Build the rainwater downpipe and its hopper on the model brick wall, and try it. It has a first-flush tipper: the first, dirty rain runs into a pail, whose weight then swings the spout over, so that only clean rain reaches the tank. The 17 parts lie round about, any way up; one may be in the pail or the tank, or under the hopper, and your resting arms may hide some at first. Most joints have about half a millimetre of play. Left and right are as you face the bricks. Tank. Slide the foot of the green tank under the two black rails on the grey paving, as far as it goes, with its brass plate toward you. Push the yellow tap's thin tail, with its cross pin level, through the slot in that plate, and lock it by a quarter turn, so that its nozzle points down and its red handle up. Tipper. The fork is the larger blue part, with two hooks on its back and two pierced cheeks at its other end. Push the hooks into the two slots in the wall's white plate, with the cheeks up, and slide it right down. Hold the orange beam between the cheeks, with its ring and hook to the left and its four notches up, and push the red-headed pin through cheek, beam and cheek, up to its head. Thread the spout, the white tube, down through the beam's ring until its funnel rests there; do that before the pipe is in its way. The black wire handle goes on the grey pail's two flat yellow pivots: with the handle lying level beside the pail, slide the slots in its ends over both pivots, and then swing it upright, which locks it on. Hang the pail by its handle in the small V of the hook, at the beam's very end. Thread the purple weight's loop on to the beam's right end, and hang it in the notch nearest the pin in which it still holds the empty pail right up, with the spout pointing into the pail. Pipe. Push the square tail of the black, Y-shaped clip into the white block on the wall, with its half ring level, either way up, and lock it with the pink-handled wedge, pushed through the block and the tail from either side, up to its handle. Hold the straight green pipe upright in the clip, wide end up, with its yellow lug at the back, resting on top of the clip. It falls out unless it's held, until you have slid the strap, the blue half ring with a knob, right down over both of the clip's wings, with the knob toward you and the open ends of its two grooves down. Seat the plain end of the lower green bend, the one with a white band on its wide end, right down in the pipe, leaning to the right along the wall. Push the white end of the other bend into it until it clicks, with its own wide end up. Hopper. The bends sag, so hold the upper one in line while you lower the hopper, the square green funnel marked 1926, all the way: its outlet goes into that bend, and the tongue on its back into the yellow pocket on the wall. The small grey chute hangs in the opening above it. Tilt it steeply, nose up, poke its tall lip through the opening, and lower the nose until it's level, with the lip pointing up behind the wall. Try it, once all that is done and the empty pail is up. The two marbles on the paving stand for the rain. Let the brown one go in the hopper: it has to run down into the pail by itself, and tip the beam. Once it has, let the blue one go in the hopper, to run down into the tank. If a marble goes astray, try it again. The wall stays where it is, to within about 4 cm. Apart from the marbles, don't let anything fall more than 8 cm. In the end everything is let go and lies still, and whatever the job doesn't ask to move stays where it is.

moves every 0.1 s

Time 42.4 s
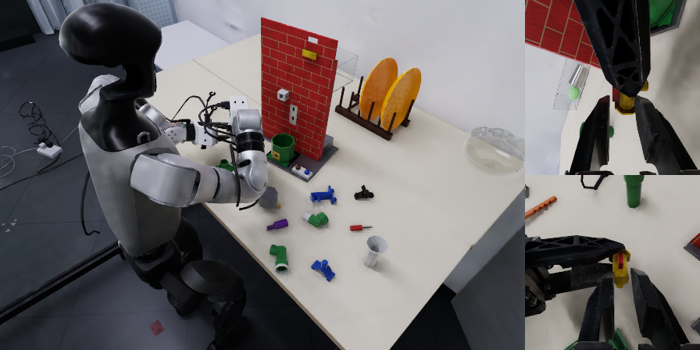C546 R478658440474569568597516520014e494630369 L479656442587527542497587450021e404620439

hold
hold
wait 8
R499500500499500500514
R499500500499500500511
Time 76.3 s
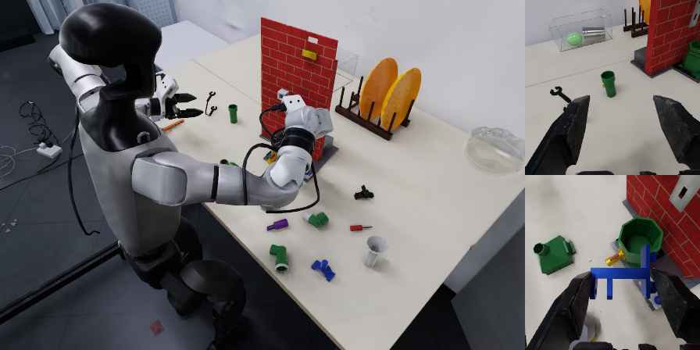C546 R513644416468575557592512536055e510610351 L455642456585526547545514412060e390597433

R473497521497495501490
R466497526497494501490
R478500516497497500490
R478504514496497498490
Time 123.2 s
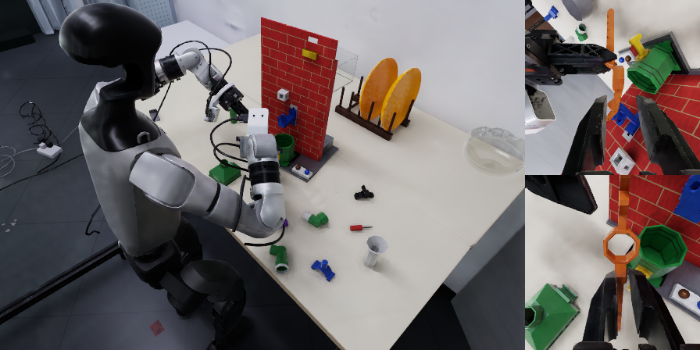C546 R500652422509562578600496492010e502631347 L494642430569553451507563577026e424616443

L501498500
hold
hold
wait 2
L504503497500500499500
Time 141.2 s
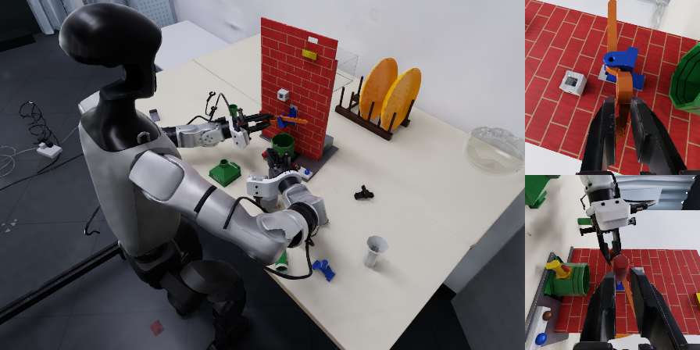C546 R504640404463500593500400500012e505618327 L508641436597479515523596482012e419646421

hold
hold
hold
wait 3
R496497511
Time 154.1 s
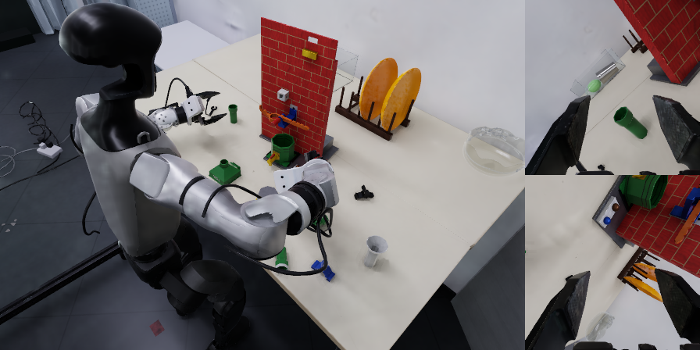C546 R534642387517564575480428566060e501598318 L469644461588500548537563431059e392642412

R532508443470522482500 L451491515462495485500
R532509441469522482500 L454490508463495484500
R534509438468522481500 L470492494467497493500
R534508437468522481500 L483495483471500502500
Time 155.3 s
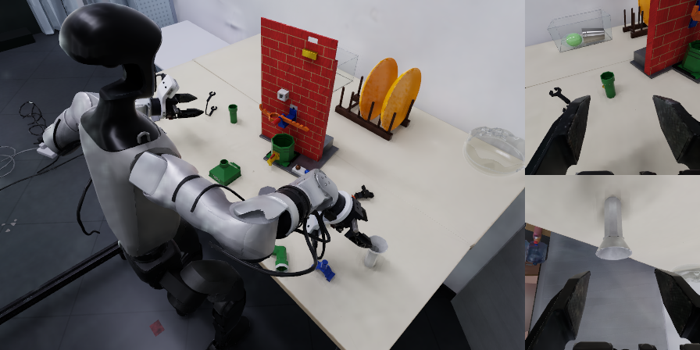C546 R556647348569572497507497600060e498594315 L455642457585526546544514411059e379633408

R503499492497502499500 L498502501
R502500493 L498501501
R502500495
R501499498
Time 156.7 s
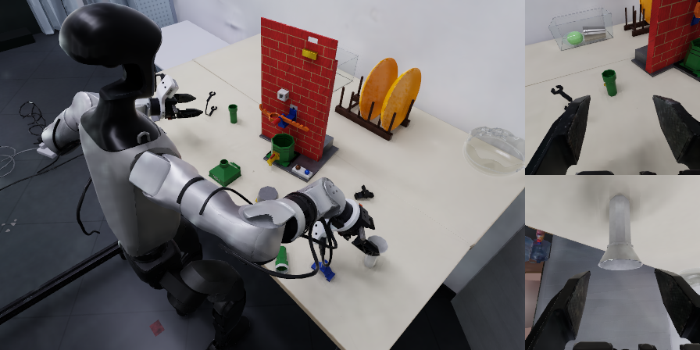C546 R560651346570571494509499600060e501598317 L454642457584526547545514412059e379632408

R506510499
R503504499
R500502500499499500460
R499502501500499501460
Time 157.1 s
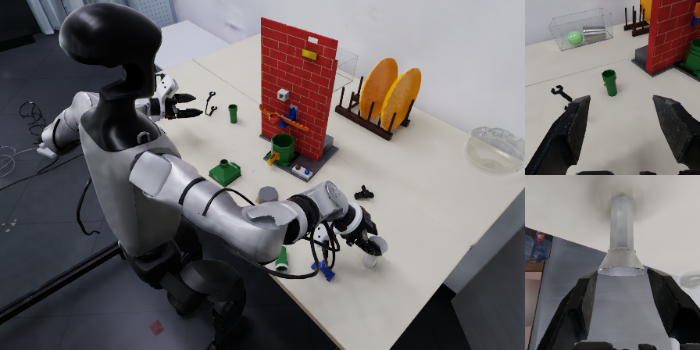C546 R562653345570571493509500600046e502600317 L454642457584526547545514412059e379632408

R499502502500499501460
R499502502500499501460
R499502502500500501460
R499502502500500501460
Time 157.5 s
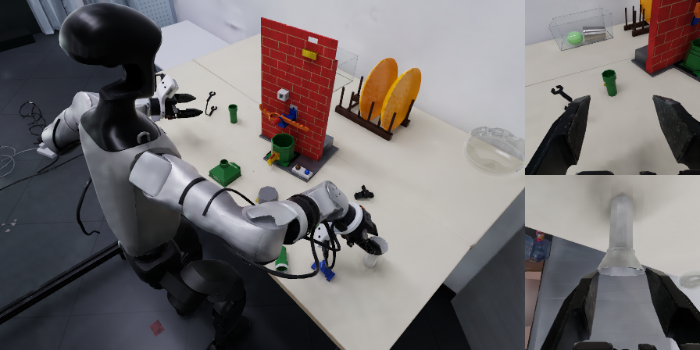C546 R562653345570571493509501600043e502600317 L454642457584526547545514412059e379632408

R499502501
R499502501
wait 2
R499493501
R499485501
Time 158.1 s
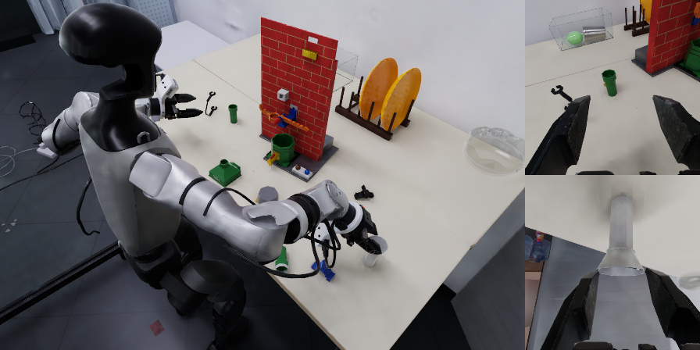C546 R562653346570571493509501600043e502600318 L454642457584526547545514412059e379632408

R500479500
R503474498
R502481498
R502488498
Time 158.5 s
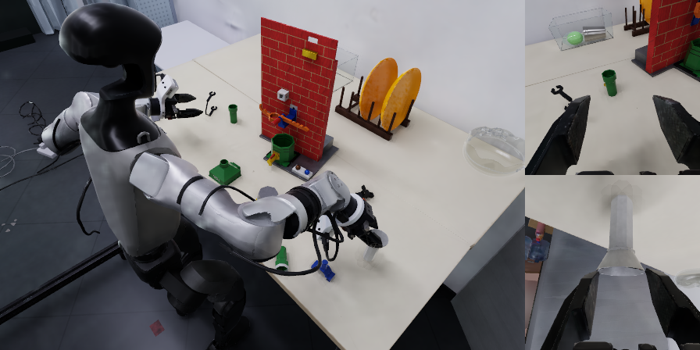C546 R561648346569573494508501600043e501597317 L454642457584526547545514412059e379632408

R503492498
R503492497501501497490
R504492497501501497490
R504493498501501497490
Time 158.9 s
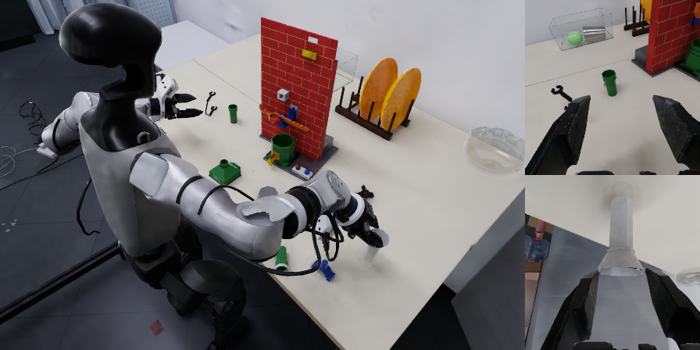C546 R561647346569572494508501600043e500597317 L454642457584526547545514412059e379632408

R502496499
R502497498
R501498499
hold
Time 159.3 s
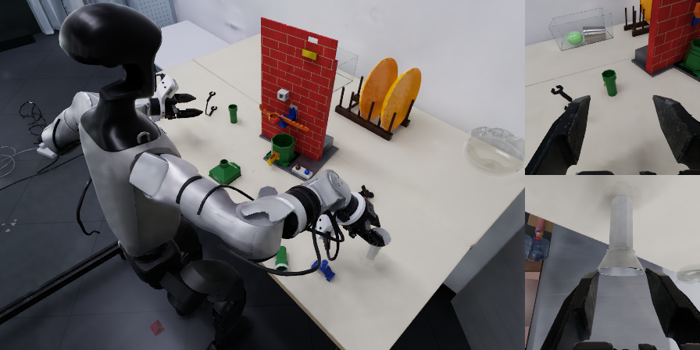C546 R562647346570571494508500600043e500596316 L454642457584526547545514412059e379632408

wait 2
R499492507499494498490
R499483515499488496490
R498469530499477492490
R497460540500470490490
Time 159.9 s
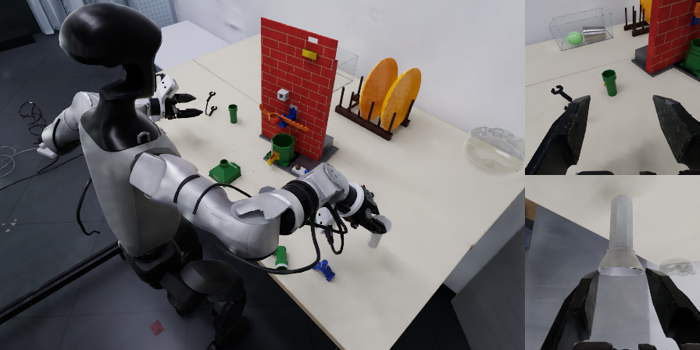C546 R562639352574566506491500600043e499594316 L454642457584526547545514412059e379632408

R494454545499465488490
R492453547498463488490
R482457544495462492490
R472462540492461496490
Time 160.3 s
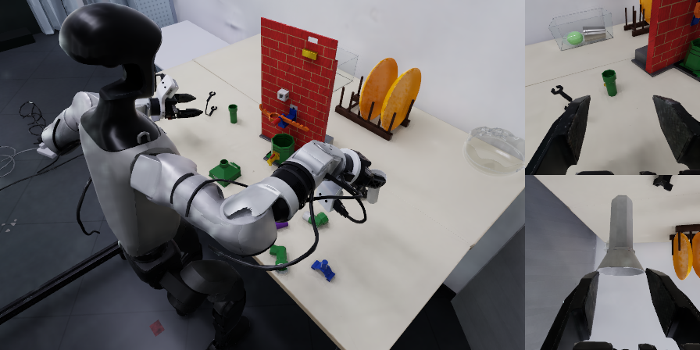C546 R557622369571558540448505585043e497590315 L454642457584526547545514412059e379632408

R462474532490464503490
R457485527488467509490
R456493527485473513490
R458496527483477514490
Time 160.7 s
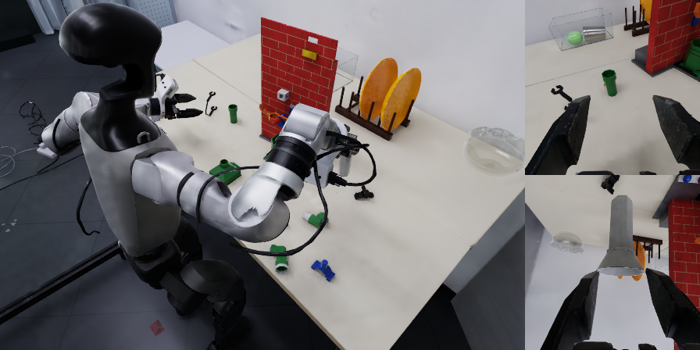C546 R542615382546568556418508557043e501589321 L454642457584526547545514412059e379632408

R464494527480482509490
R471491526478486503490
R475489533477487496490
R479489538477487491490
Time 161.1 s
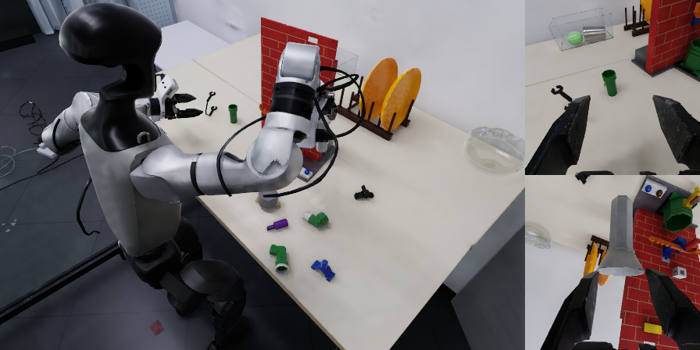C546 R532607393536578551409517538043e506583336 L454642457584526547545514412059e379632408

R479497544480487489490
R481499547485487487490
R475503550491486491490
R471502552495485492490
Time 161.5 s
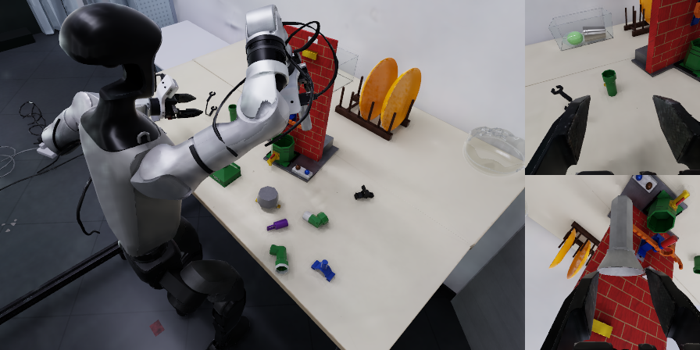C546 R520607414536583544407534512043e501575357 L454642457584526547545514412059e379632408

R466508550498485497490e481491533
R462512548500485501490e482494529
R462517544501485504490
R462519542501485505490
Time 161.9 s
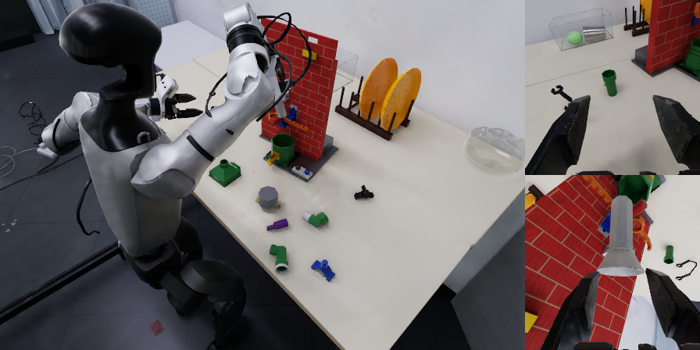C546 R505612431523584550405531492043e495574368 L454642457584526547545514412059e379632408

R477516536502490503490
R491514531502494501490
R505511523
R512509518500499498490
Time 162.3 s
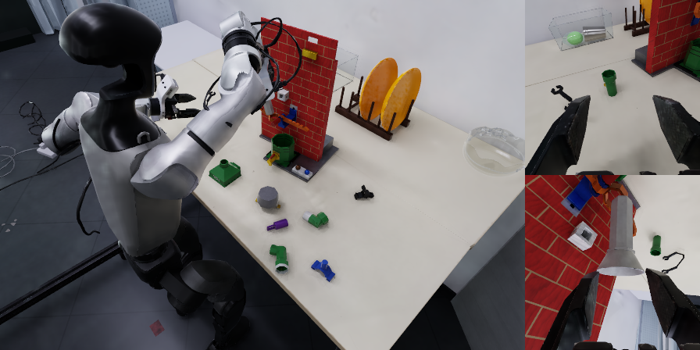C546 R500618441515584553405527484043e492578375 L454642457584526547545514412059e379632408

R512505510
R509501505
R505499501
R503499500
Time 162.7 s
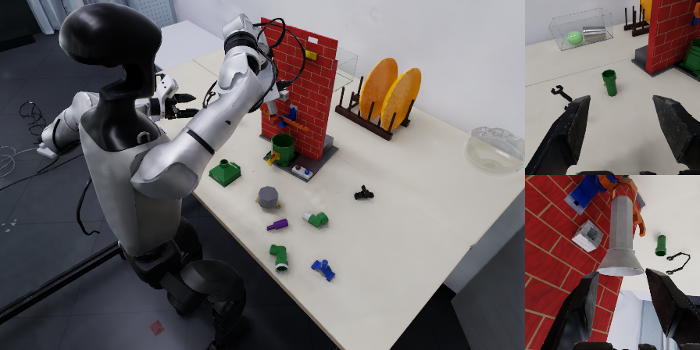C546 R502619443515584553405527485043e491579377 L454642457584526547545514412059e379632408

hold
hold
hold
R501498501
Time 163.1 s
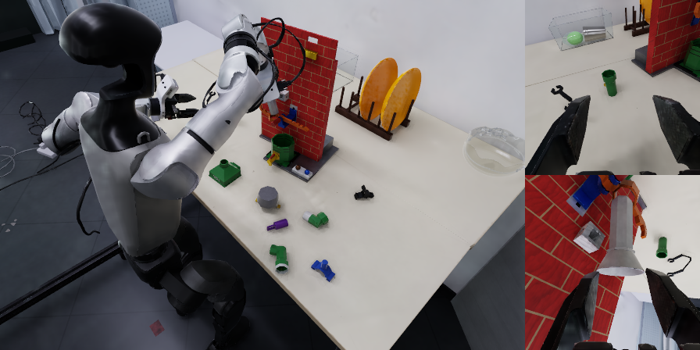C546 R503619443516584552405528484043e491579377 L454642457584526547545514412059e379632408

hold
hold
hold
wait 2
R499501499
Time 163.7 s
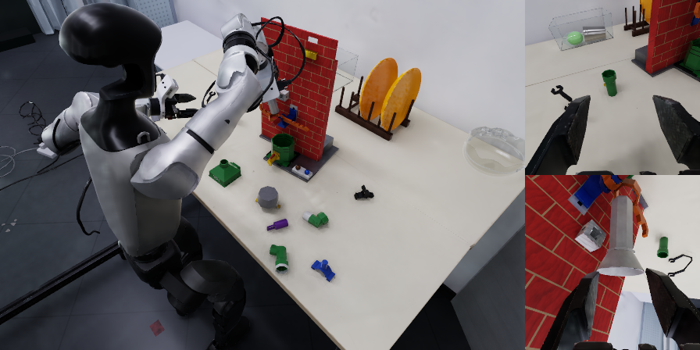C546 R503619443517583552406529485043e490579377 L454642457584526547545514412059e379632408

R498502499501500501490
R497503499
R497504498
R497504498
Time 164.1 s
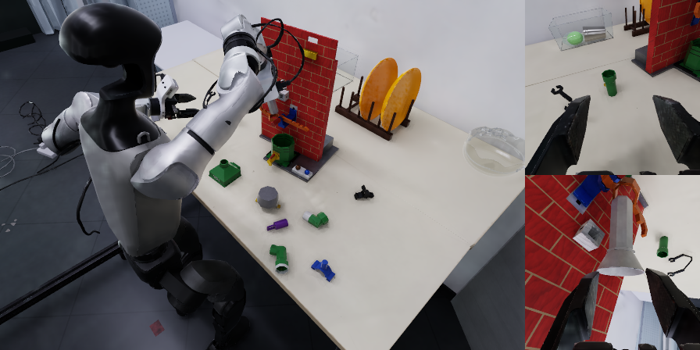C546 R502619443517583553406530484043e491579377 L454642457584526547545514412059e379632408

R498503498
R499502499
R500502499
R500502499
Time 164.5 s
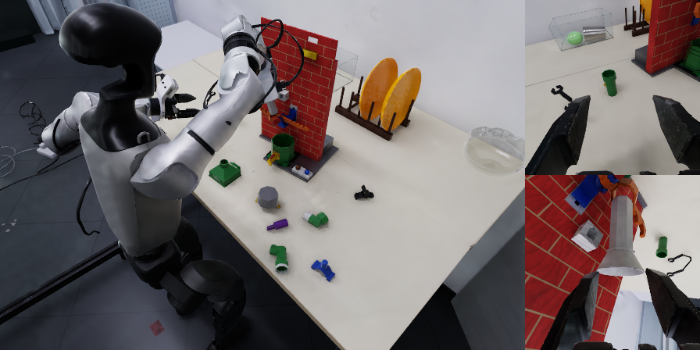C546 R502619443517583553406529484043e491579377 L454642457584526547545514412059e379632408

R500502499
hold
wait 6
R500501500500499500490
R501502500
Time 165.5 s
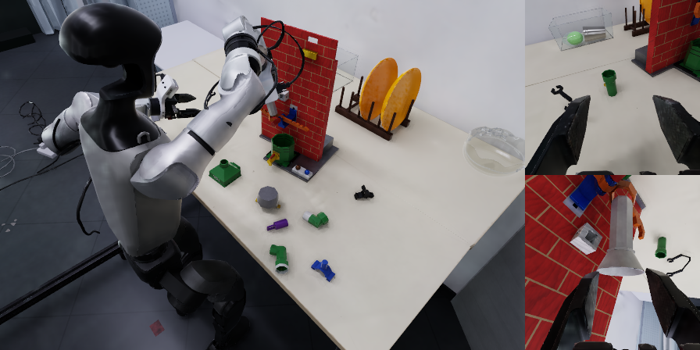C546 R502620442516583553405528485043e492579376 L454642457584526547545514412059e379632408

R501503500
R502504500
R502504499
R502503499
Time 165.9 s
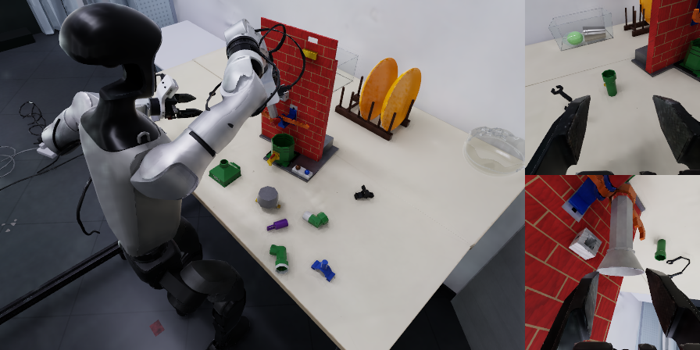C546 R503621442516583553405528484043e493580376 L454642457584526547545514412059e379632408

R501503500
R501505500
R501506500e502499497
R501505500e501498497
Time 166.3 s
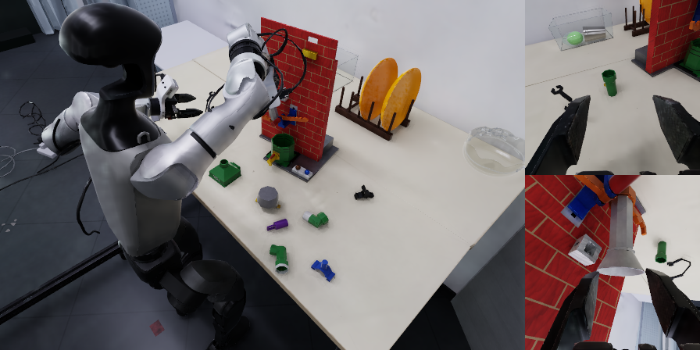C546 R503623442516583553405528484043e494581375 L454642457584526547545514412059e379632408

R501506499
R502506499
R502505499
R502507499
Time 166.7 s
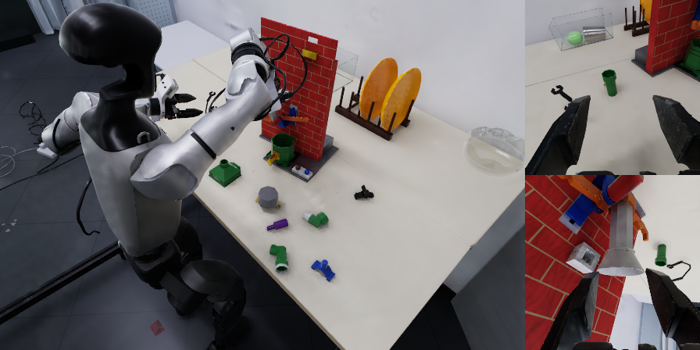C546 R504626441516583553405528484043e495581375 L454642457584526547545514412059e379632408

R502507499
R502506499
R502506499
R502506499
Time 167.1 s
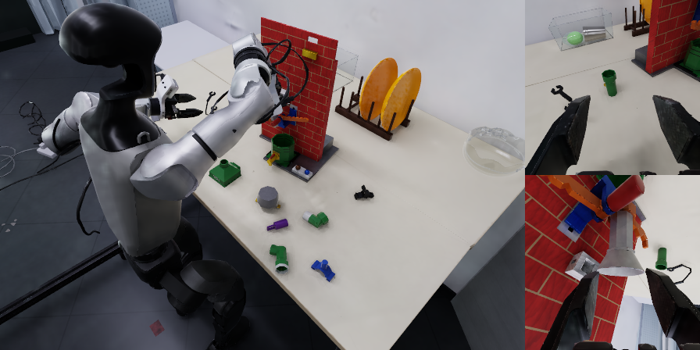C546 R504628441516583553405528484043e496582374 L454642457584526547545514412059e379632408

R502506499
R501506499
R502507499
R502506499
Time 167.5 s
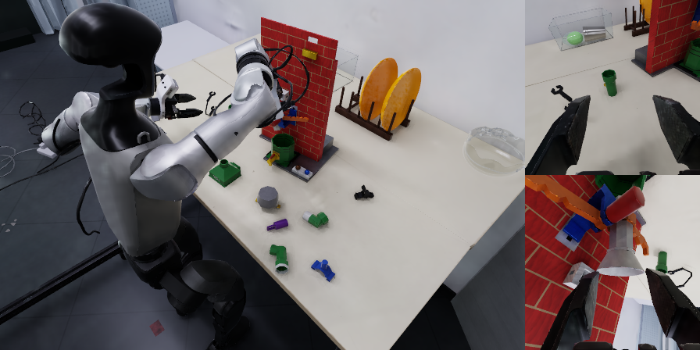C546 R505630440516583553405528484043e497584374 L454642457584526547545514412059e379632408

R501506499
R502506499
R502506499
R502506499
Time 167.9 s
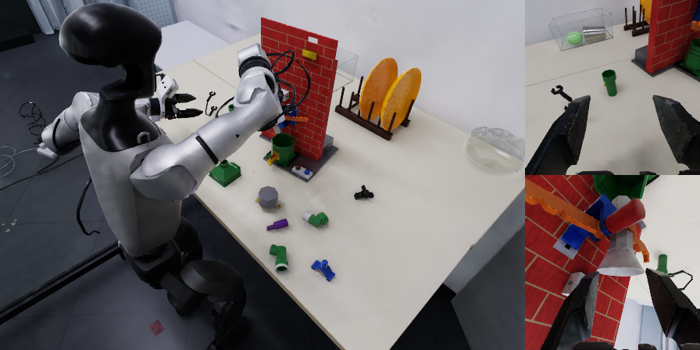C546 R506633439515583553405528484043e498585373 L454642457584526547545514412059e379632408

R502507499
R502506499
R502506499
R502507499
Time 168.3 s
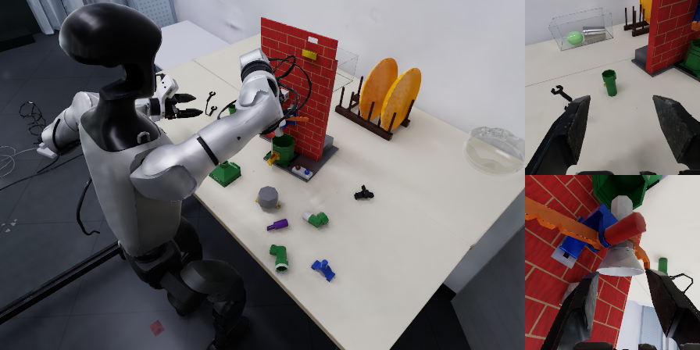C546 R507635439515583553405528484043e499586372 L454642457584526547545514412059e379632408

R501505499
R501503500
R501502500
R501502500
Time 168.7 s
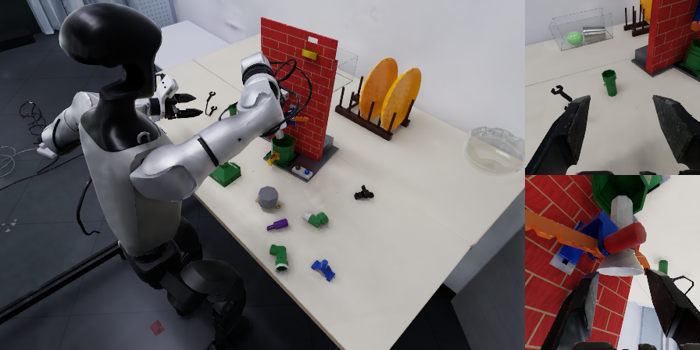C546 R507636439515583553405528484043e500587372 L454642457584526547545514412059e379632408

hold
hold
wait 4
R500500500500500500514
R500500500500500500510
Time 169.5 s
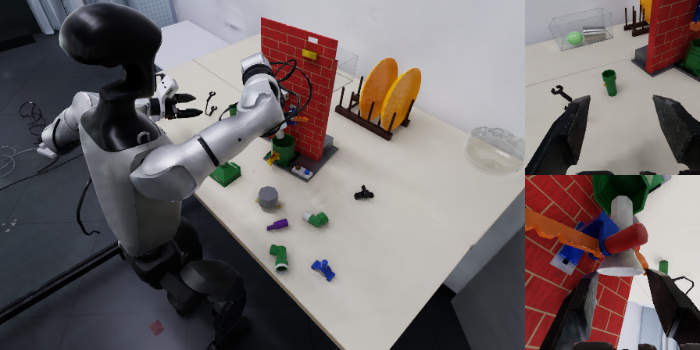C546 R507637439516583553405528484048e500587372 L454642457584526547545514412059e379632408

R500500500500500501508
R499500500
hold
hold
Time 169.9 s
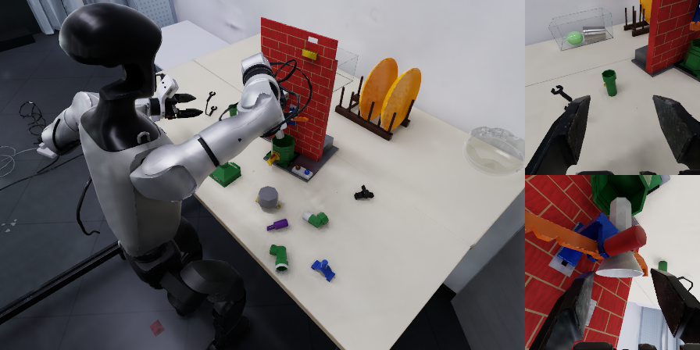C546 R507637438515584553405528484052e500587372 L454642457584526547545514412059e379632408

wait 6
R498491495
R497483490
R495476486502502502500
R494473487505504505500
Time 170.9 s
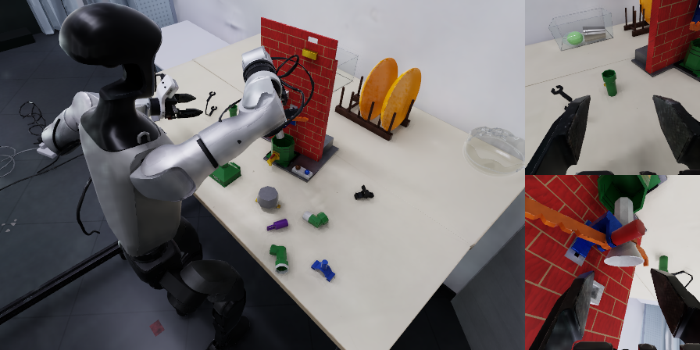C546 R508631435516582555404527488052e501585368 L454642457584526547545514412059e379632408

R496473489511510513500
R498474492515515518500
R496475492519518525508
R493476492519518528508
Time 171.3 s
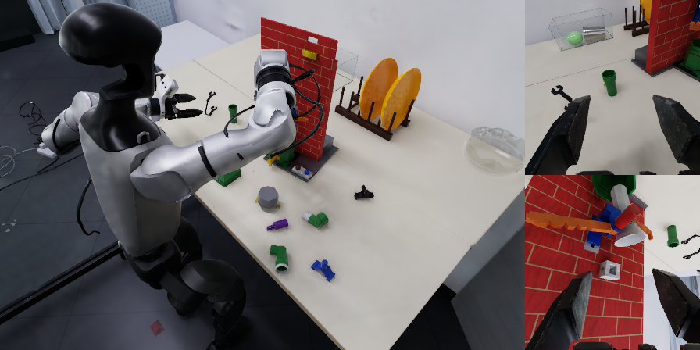C546 R510622430511574566401505512057e506585357 L454642457584526547545514412059e379632408

R486479490518517532500
R479483489516514534500
R472490488514511537500
R467493489512508539500
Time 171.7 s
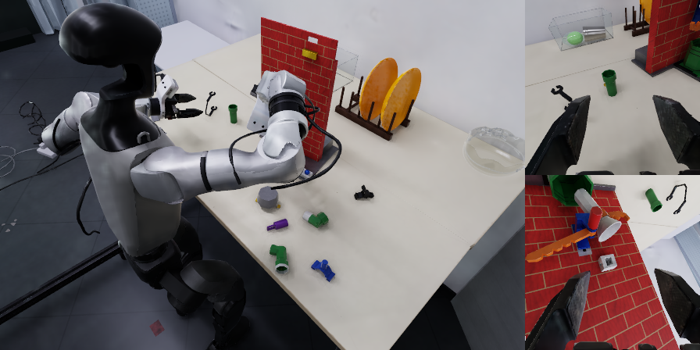C546 R505619425497564577412462529059e509591345 L454642457584526547545514412059e379632408

R462496490510505540500
R461497490509504541500
R461496491510503541500
R464493492510503541500e499521480
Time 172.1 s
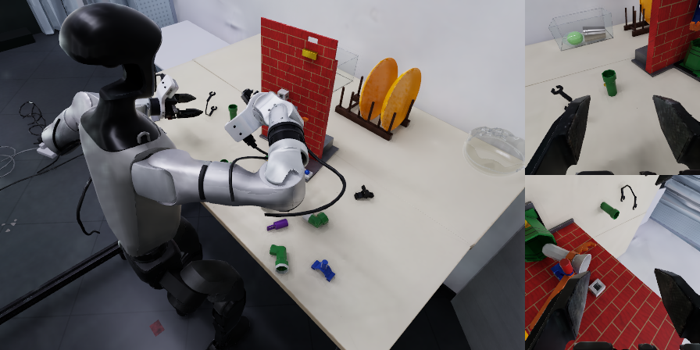C546 R494620421476550583444423530059e509597336 L454642457584526547545514412059e379632408

R470490492510503540500e498520482
R476486492511505540500
R484483491511507539500
R489485491511508539500 Le498495502
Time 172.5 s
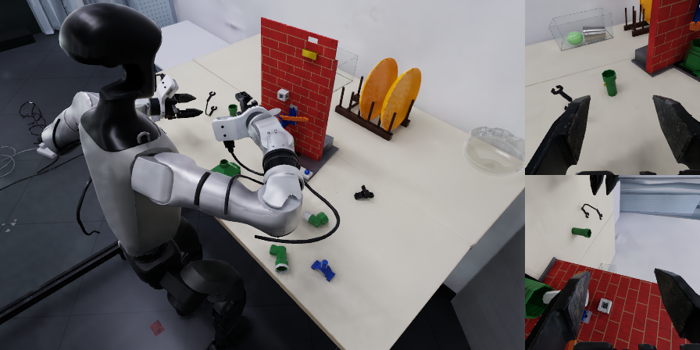C546 R488618417466526590489403523059e508602329 L454642457584526547544515412059e379632408

R498486490511511539500 L509499492498504500500e499495507
R505488488510513538500 L518498484495508499500
R515491486509516537500 L530499471492515499509
R521494485508518537500 L538500460490521499510
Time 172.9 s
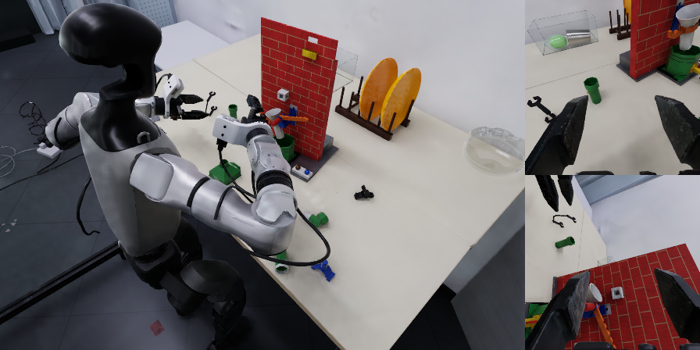C546 R492616413478503598536407511059e505603322 L462641451590527535533510406065e381632413

R528500482507520536500 L544505451490528500505
R531504478506522535500 L545509446490532501500
R535513473504523535500 L543515446492535502500
R537518470503524534500 L541519447494537504500
